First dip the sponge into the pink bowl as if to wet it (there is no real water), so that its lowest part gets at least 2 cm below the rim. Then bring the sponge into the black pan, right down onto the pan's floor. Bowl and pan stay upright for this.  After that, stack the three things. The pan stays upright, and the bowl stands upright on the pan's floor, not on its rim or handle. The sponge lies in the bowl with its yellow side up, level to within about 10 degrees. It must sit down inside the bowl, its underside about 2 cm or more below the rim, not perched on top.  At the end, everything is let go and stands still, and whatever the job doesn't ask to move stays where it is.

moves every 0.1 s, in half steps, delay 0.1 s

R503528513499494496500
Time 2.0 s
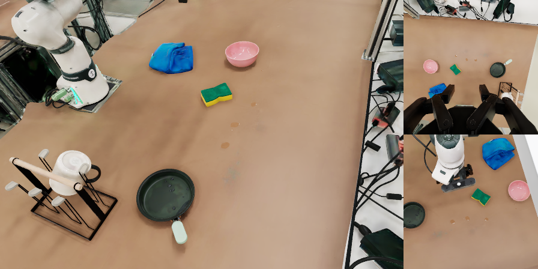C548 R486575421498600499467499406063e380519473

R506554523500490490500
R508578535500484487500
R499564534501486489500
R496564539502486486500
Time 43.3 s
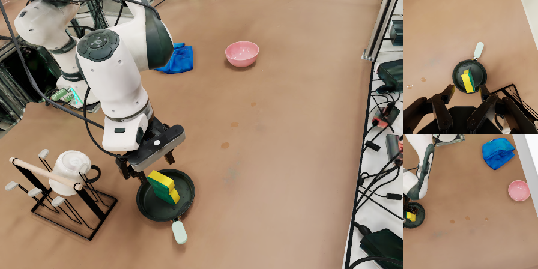C548 R454654355501600500418501443063e408534455

R491502505500652503500
R489502506501652502500
R489502506501652502500
R498504522488608507500
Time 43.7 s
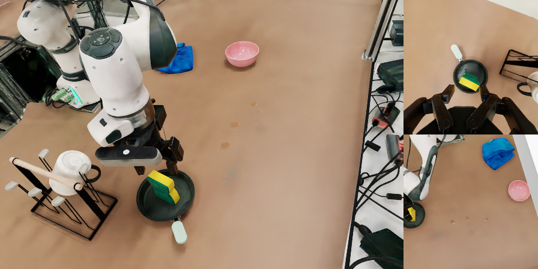C548 R454654355501600499402502517063e412536459

R506506539474564516500
R516510552465530523500
R515514554459514528500
R506520546455508531500
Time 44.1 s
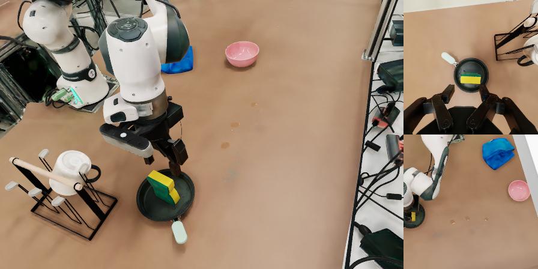C548 R459655361492599485413501550063e418538470

R496524534453506530500e548536605
R487528518451504532500e557556603
R482530509451504532500
R479534499451504532500
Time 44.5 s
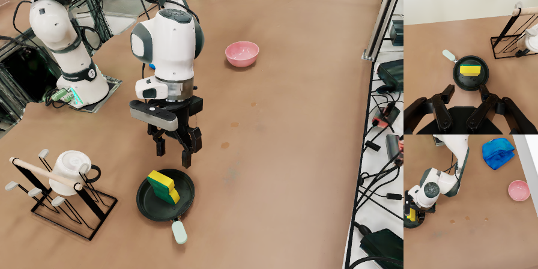C548 R462661367479591465414500551063e425545485

R478534492448504531500
R477536485447502533500
R479536481445502534500
R479528473448500531500
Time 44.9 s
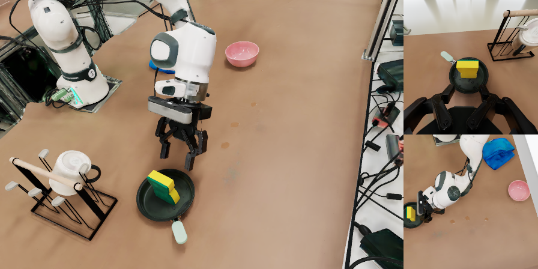C548 R460669369466578447415499552063e434560498

R481524467451500529500
R488508466464500519500
R493502462470500517500
R495496465476500512500
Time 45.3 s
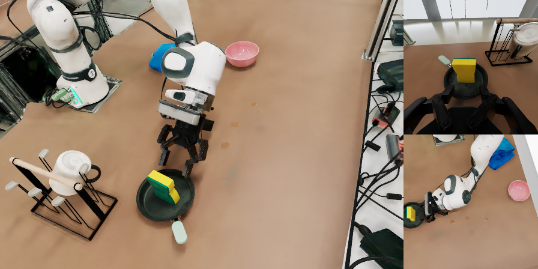C548 R457674366458562433415499552063e439578507

R497494471482500509500
R497494477483500508500
R497494480486500508500
R497494484489500506500
